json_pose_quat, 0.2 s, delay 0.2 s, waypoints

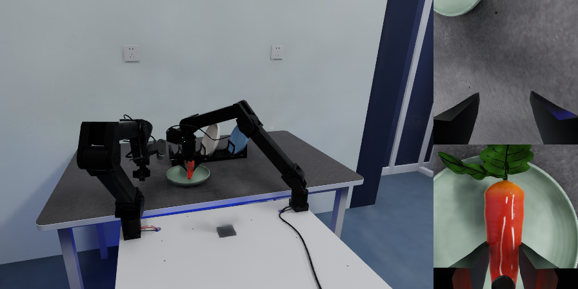R 344 47 49, 32 -9 -94, -25 -97 1, 27. L 216 256 115, 45 -3 -89, -89 7 -45, 54. Camera -829 246 594, 91 -25 -34, -26 -96 0
{"right": {"position": [0.344, 0.047, 0.049], "rotation": [0.025, 0.977, -0.125, 0.168], "gripper": 0.027}, "left": {"position": [0.216, 0.256, 0.115], "rotation": [0.160, -0.660, 0.714, -0.170], "gripper": 0.054}}

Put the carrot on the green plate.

{"right": {"position": [0.342, 0.048, 0.043], "rotation": [0.024, 0.978, -0.124, 0.167], "gripper": 0.000}, "left": {"rotation": [0.161, -0.661, 0.713, -0.171]}}
